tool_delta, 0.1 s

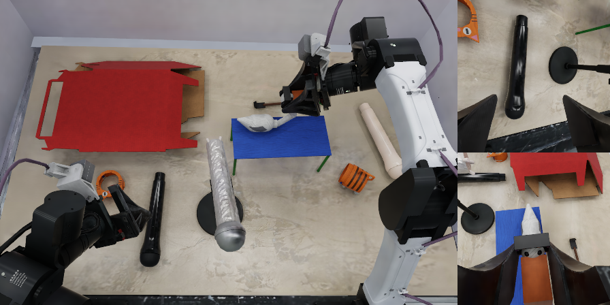R 144 637 414, -91 40 4, 5 2 100, 37. L -186 717 176, 31 68 66, 87 -49 9, 86. Camera 862, 3 91 41, 100 -3 0

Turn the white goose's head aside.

R506495499500502502483 L500500500
